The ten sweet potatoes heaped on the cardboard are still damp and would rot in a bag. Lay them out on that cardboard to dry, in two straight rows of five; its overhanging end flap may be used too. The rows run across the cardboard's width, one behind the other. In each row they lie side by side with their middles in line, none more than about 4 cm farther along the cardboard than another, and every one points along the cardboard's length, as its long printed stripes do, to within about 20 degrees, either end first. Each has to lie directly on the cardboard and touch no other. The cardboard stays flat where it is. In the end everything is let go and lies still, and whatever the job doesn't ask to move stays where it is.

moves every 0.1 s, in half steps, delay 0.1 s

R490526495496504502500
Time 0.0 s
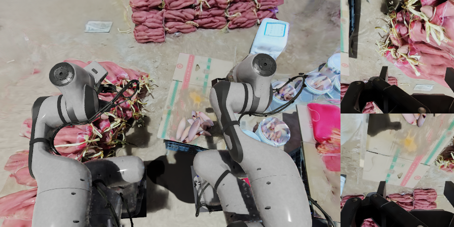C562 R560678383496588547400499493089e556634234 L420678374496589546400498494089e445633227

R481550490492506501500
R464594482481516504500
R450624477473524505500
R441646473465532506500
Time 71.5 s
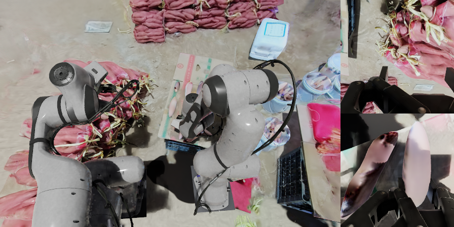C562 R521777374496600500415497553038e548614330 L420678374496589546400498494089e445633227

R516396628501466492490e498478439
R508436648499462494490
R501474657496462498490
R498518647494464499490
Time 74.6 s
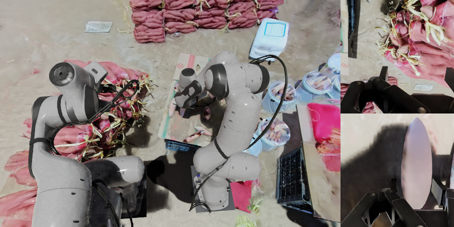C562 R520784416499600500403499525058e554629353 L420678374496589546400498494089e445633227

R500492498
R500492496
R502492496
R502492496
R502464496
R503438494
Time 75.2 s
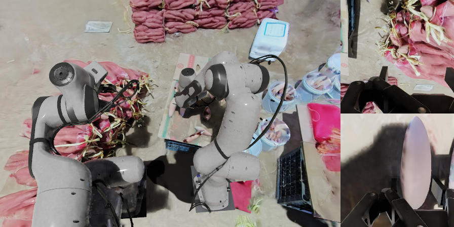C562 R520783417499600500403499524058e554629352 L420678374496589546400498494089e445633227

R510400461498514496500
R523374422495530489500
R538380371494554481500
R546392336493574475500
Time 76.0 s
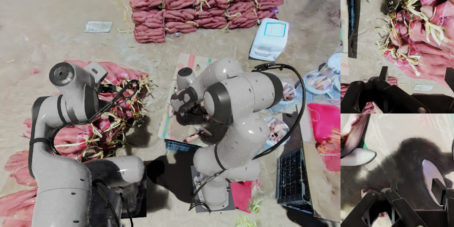C562 R524761391512599495425512566058e547610321 L420678374496589546400498494089e445633227

R545478340498566478500
R543488364500550482500
R534504405501532488500
R527516437501520492500
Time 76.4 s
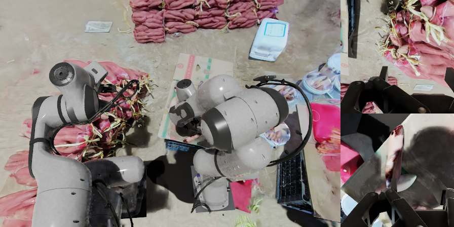C562 R530759369519598489450519584058e543607304 L420678374496589546400498494089e445633227

R516514464500514496500
R504512482500510500500
R501506492502508500500
R498504498502506500500
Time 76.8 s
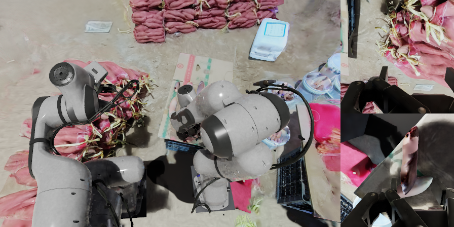C562 R533760363522597488454521586058e543606300 L420678374496589546400498494089e445633227

R498504498502506500500
R498504498502506500500
R498504498
hold
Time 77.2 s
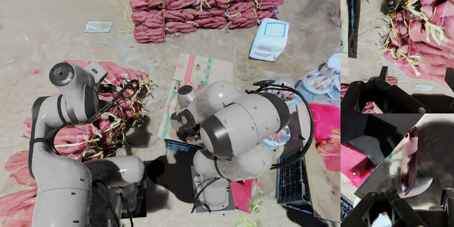C562 R533760363521597488455520587058e543606300 L420678374496589546400498494089e445633227

hold
hold
hold
hold
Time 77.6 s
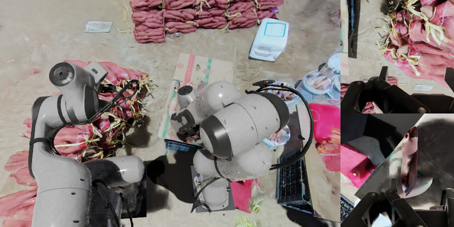C562 R533761363521597489457520588058e543606300 L420678374496589546400498494089e445633227

hold
hold
R502526496500502500500
R507554493500504498500
R511580487
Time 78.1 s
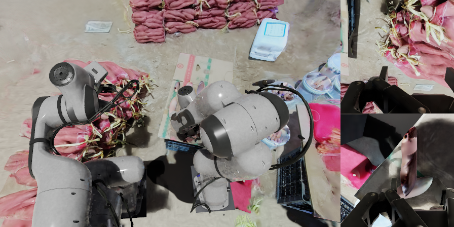C562 R533762363521597489458519588058e543607302 L420678374496589546400498494089e445633227

R514598485498504498500
R508596485
R503588488494504503500
R500570498493502505500
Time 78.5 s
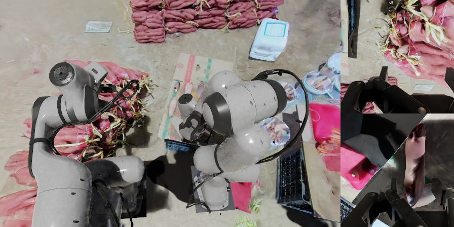C562 R536773360524597490459519589058e547609316 L420678374496589546400498494089e445633227

R499554506
R499536510
R501522510
R501512510
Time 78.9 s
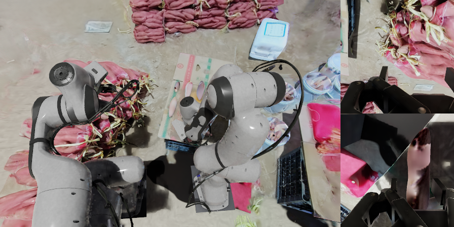C562 R536779359522597488460520589058e551613328 L420678374496589546400498494089e445633227

R503506510
R503506510502498498460
R505506511502498498460
R503506508502498498460
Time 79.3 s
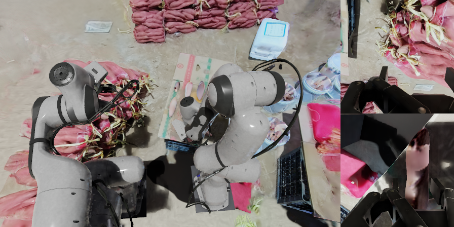C562 R536780360521597488460520589049e552613330 L420678374496589546400498494089e445633227

R500506504500498500460
R498504500500500500466
R496504500500500500470
R496504500500500500471
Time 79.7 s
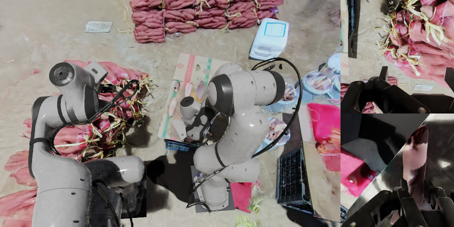C562 R537781361522597488460520589030e552614331 L420678374496589546400498494089e445633227

R498504500500500500471
hold
hold
hold
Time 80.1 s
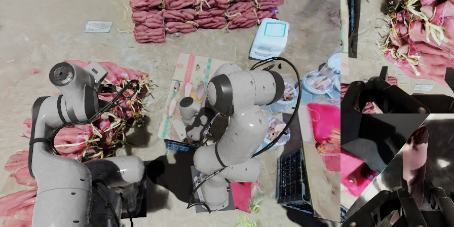C562 R536781360522597489459520589030e552614331 L420678374496589546400498494089e445633227

hold
R498470502
R496436504
R525398533496478504490
R570366558494456503490
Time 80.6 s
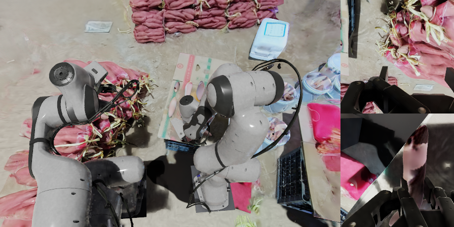C562 R534780361520597487461520590030e551613330 L420678374496589546400498494089e445633227

R630380584492428503490e477460357
R664402600487408507490e505476414
R683436612481396512490
R684470619474390515490
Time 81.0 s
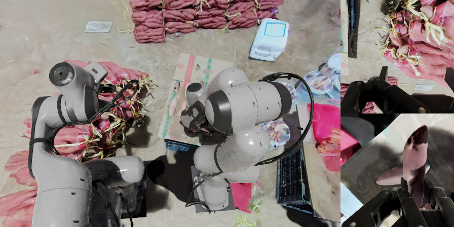C562 R545765374519598491435520573030e549608315 L420678374496589546400498494089e445633227

R672504617474396513490e575528587
R657532612474406513490
R617564587477432510490
R581586565481454508490
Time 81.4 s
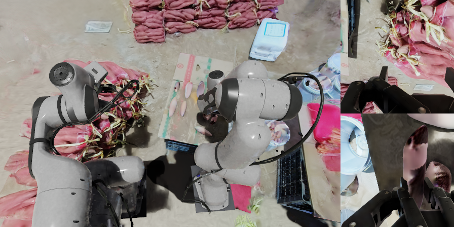C562 R570764392518598492407520532030e558611322 L420678374496589546400498494089e445633227

R542586539487472505490
R518576524491484505490
R506554515496490504490
R503534510
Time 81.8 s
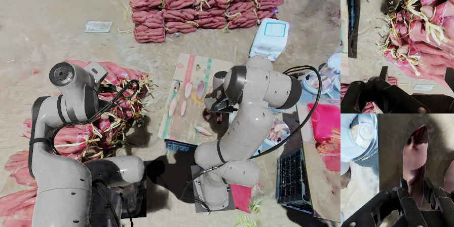C562 R577777397517598487403519518030e567619337 L420678374496589546400498494089e445633227

R503520510
R501514508
R501510508
R501514508
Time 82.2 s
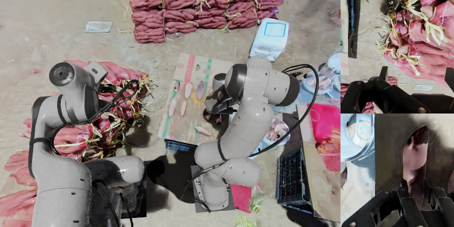C562 R577781397517598487403519516030e569622341 L420678374496589546400498494089e445633227

R501514508
R501514508
R501514508
R501514508
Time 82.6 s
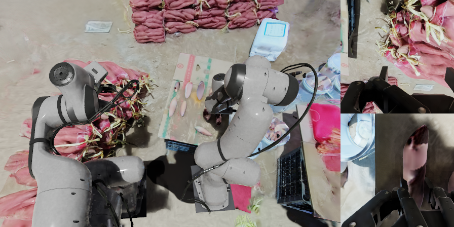C562 R577781397518598487403520515030e568622341 L420678374496589546400498494089e445633227

R501514508
R501514508
R501514508
R501514508
R501514508502502502520
R501514508502502502520
R501514508502502502520
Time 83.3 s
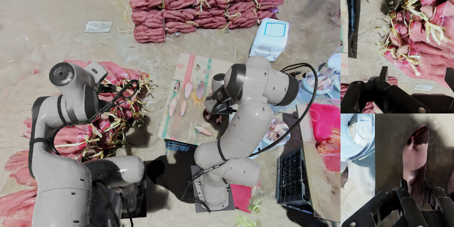C562 R577781397518598487403520515030e568622341 L420678374496589546400498494089e445633227

R501510506502500502512
R500500504
R498498504
R500498504
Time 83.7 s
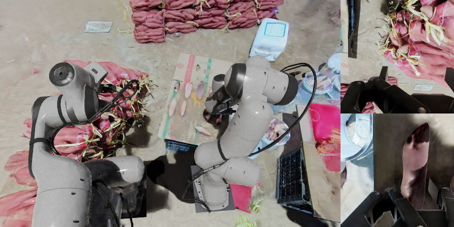C562 R578783397517598487403519516049e569623342 L420678374496589546400498494089e445633227

R500498504
R500498504
R500498504
R500498504
R500498504
R493470507
R487440511
R462402496498476504500
R441368471491452505500
R430366436485424506507
R428378406481408506507
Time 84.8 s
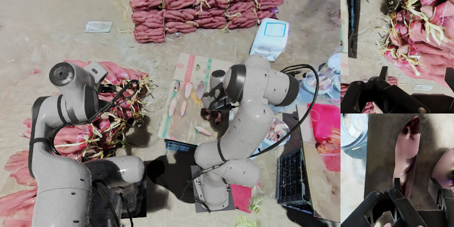C562 R571775401515598490401515503050e566619338 L420678374496589546400498494089e445633227

R432404386479398506509
R437426377479396506500
R437440373479394506509
R437448373479394506505
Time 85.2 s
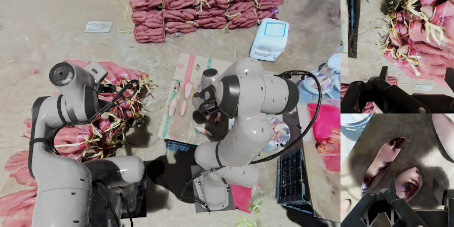C562 R557765391514598490412508453061e556611323 L420678374496589546400498494089e445633227

R441460379484410502506
R446470384488426501500
R472488408492454497500
R495502431496474498500
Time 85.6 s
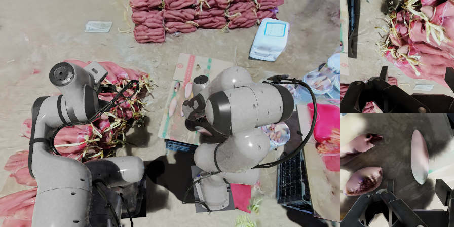C562 R545762377515598488440500420067e548608312 L420678374496589546400498494089e445633227

R511502457498488498500
R515500471500492498500
R516496482
R516494486
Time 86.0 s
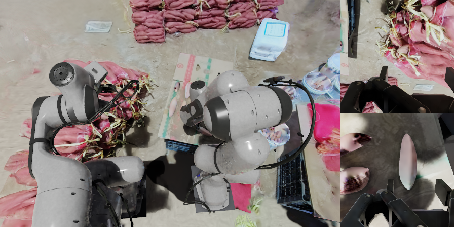C562 R543763372516598488445499416067e546607309 L420678374496589546400498494089e445633227

R516492486
R516492486
R515492488
R513490491
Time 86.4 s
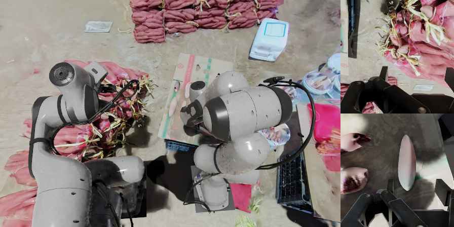C562 R544763371516598488447499415067e546607309 L420678374496589546400498494089e445633227

R511492495
R504494498
hold
hold
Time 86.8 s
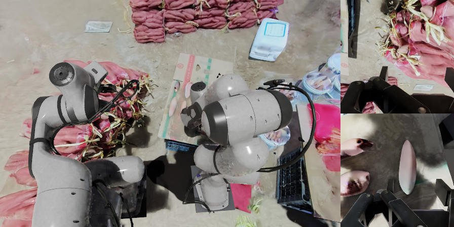C562 R546762370518598489448501415067e545607306 L420678374496589546400498494089e445633227

R496502500
R496502500
R498502500
hold
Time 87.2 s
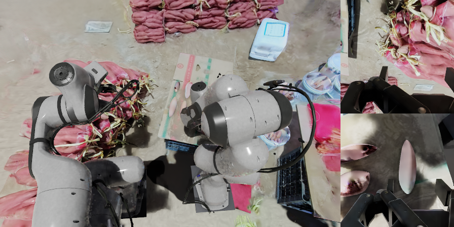C562 R545762370518598489447500415067e545607305 L420678374496589546400498494089e445633227

hold
hold
hold
hold
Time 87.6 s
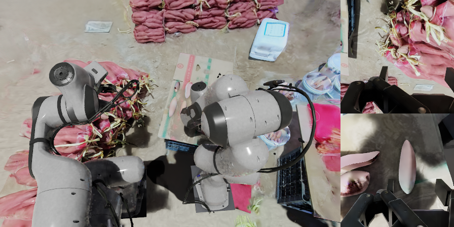C562 R545762370518598489447500415067e545607305 L420678374496589546400498494089e445633227

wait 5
R506528499498498502500
R514554498498496502500
R521580496
R519596492500498502500
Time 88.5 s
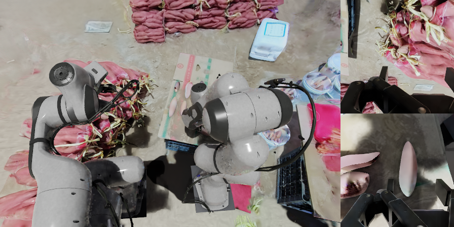C562 R547765370519598489450500414067e547607310 L420678374496589546400498494089e445633227

R509596493
R500588496
R496568504
R495552508
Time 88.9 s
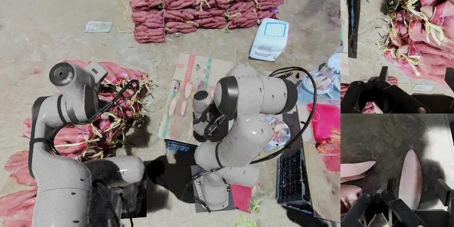C562 R551777367518598489451499413067e557612325 L420678374496589546400498494089e445633227

R493532511
R491516513
R491506513
R493502511
